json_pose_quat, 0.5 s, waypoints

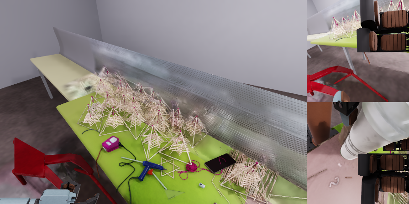R 130 -329 178, 8 46 -88, -92 37 11, 72, tips -67 -59 116, -92 -147 119, -65 -152 116, -14 -82 62, 5 -92 52. L 363 359 27, 82 32 -47, 32 -94 -7, 147, tips -81 47 121, -118 210 87, -92 222 82, -12 82 61, 8 92 52. Base. Camera 53 -2 740, 83 0 -56, 1 -100 1
{"right": {"position": [0.130, -0.329, 0.178], "rotation": [0.167, -0.532, 0.811, 0.176], "gripper": 0.072, "thumb": [-0.067, -0.059, 0.116], "index": [-0.092, -0.147, 0.119], "middle": [-0.065, -0.152, 0.116], "ring": [-0.014, -0.082, 0.062], "little": [0.005, -0.092, 0.052]}, "left": {"position": [0.363, 0.359, 0.027], "rotation": [0.116, -0.849, -0.122, -0.502], "gripper": 0.147, "thumb": [-0.081, 0.047, 0.121], "index": [-0.118, 0.210, 0.087], "middle": [-0.092, 0.222, 0.082], "ring": [-0.012, 0.082, 0.061], "little": [0.008, 0.092, 0.052]}, "base": [0.000, 0.000, 0.000]}

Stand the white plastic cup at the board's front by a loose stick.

{"right": {"position": [0.012, -0.352, 0.160], "rotation": [0.152, -0.569, 0.786, 0.185], "gripper": 0.060, "thumb": [-0.068, -0.060, 0.116], "index": [-0.092, -0.148, 0.119], "ring": [-0.014, -0.082, 0.063]}, "left": {"rotation": [0.116, -0.849, -0.122, -0.501], "little": [0.008, 0.092, 0.053]}, "base": [0.000, 0.000, -0.001]}
